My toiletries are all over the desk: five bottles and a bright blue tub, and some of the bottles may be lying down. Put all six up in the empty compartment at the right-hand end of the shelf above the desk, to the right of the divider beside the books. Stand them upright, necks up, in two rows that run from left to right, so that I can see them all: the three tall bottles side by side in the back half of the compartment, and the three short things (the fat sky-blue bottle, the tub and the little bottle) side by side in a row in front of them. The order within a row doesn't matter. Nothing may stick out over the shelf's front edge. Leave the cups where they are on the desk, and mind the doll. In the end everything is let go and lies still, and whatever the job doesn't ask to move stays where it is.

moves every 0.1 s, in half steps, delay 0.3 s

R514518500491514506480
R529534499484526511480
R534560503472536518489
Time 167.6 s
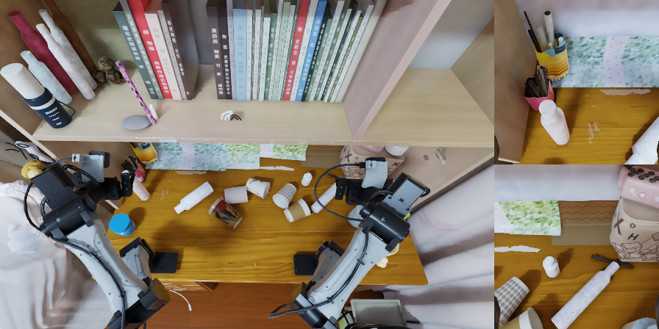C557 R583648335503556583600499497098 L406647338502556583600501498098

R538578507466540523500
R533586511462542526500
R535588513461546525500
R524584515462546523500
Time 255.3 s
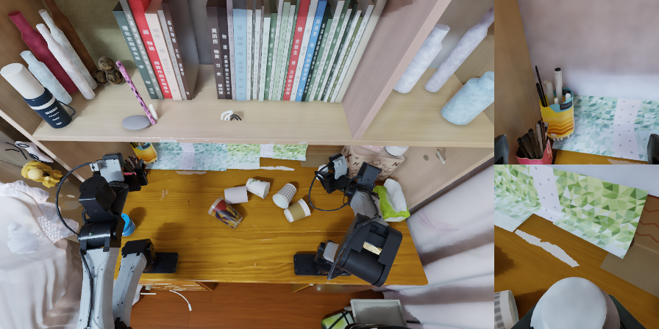C557 R576687365453547575586505550035 L409650350489521597599500511086

R544374397507540507490
R540374400509542508490
R537368408509544508490
R538364415509546508490
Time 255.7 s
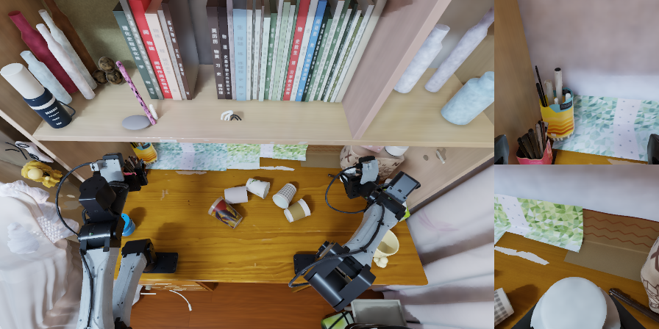C557 R591667351476544586597503526035 L409650350489521597599500511086

R533356426508546505490
R532354435506546506490
R527352446507544504490
R529356454506542506490
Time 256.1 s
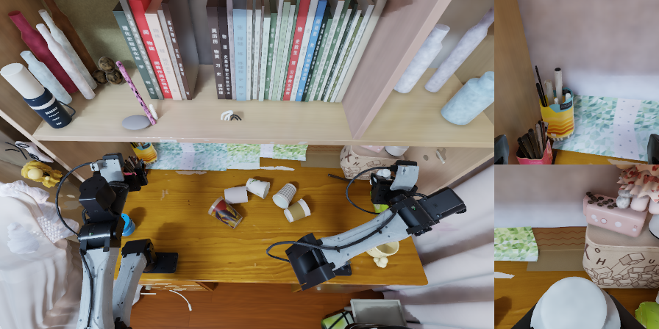C557 R605645337507541591600500493035 L409650350489521597599500511086

R526370467503540507490
R525378476500538507490
R517394492501530506490
R511402502502524504490
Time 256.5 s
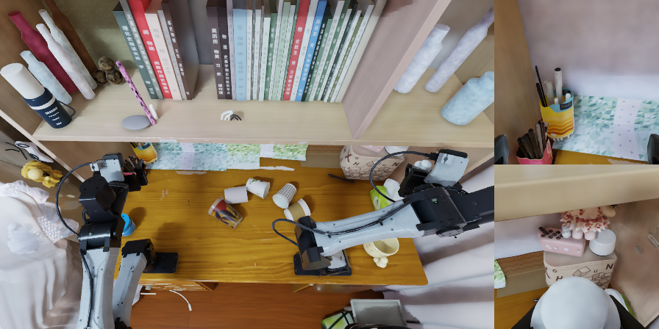C557 R613619328531537587595495468035 L409650350489521597599500511086

R497428512502512501490
R489444514502506497490
R484470506
R487486499
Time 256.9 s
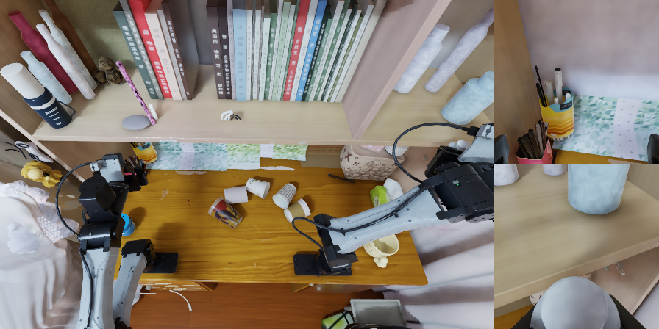C557 R619600328542537583590495457035 L409650350489521597599500511086

R492494495
R493494496
R492492497
R492492497
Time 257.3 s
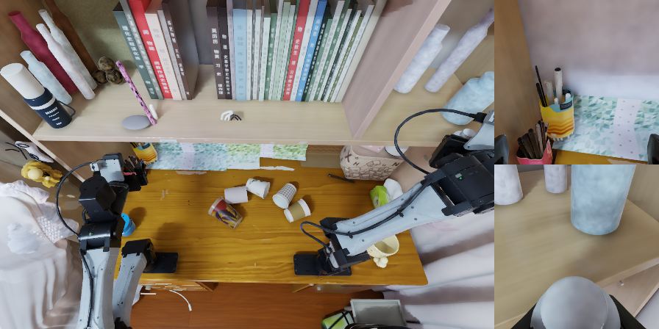C557 R618596330543536582589495455035 L409650350489521597599500511086

R492492497
R491492499
R491492499
R491492499
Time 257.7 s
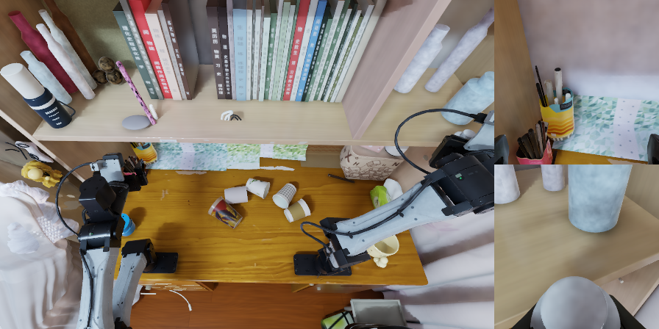C557 R618596330544537582589495455035 L409650350489521597599500511086

R494492498
R498496499
hold
R504502500
R504502500
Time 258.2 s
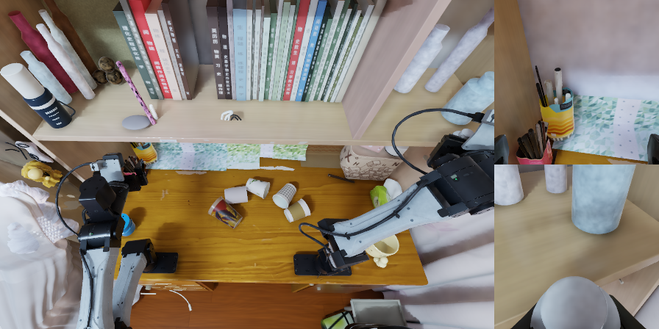C557 R617595330544536582589494455035 L409650350489521597599500511086

R504502500
R504502500
R504502500
R504502500
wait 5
R514494500498512506490
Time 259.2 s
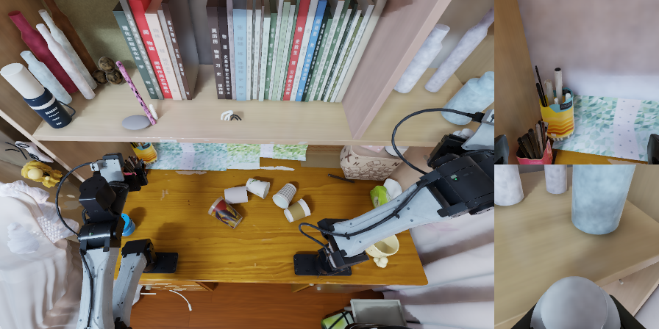C557 R617595330544536582589494455035 L409650350489521597599500511086

R529488499498528511490
R534474524500532512490
R534472543500534512490
R523476579502528511490
R523486602504526509490
R518506613501518510490
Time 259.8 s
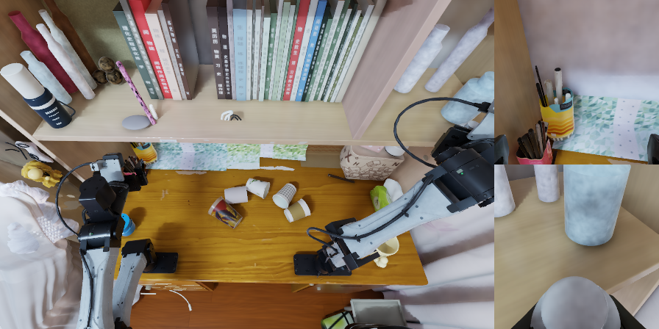C557 R619591335547537580587495451035 L409650350489521597599500511086

R522510614501516506490
R523510579503512502490
R516504546506508499490
R513498513508508495490
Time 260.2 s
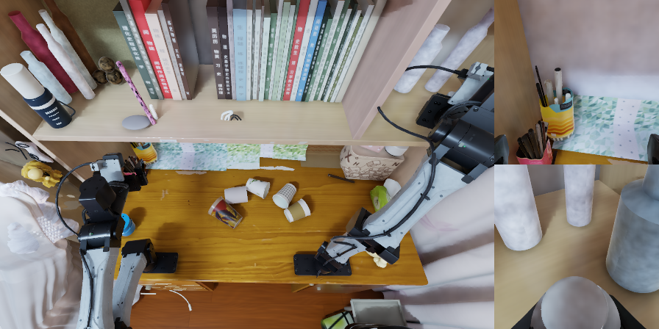C557 R618592356544541580588499453035 L409650350489521597599500511086

R505490496509508494490
R495488485510506492490
R491488480509506494490
R494488484506506494490
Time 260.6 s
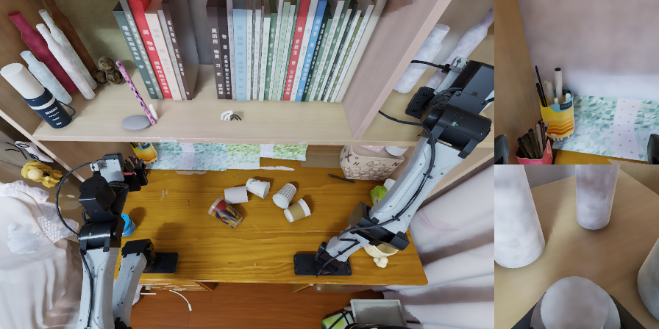C557 R620599366542547578588501452035 L409650350489521597599500511086

R498488489505506496490
R502488494504506498490
R503488492505506496490
R501488491504504498490
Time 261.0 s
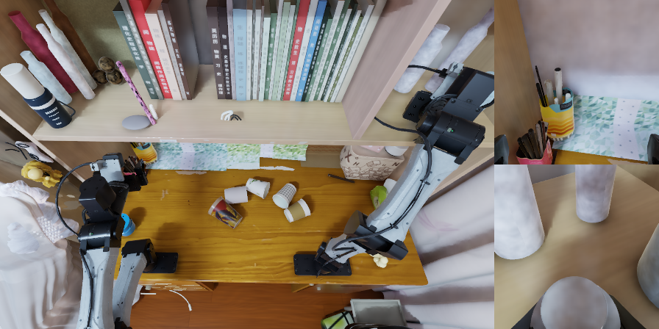C557 R619600365543545578587500451035 L409650350489521597599500511086

R501488491502504497490
R501488491502504497490
R498488492
R497488493
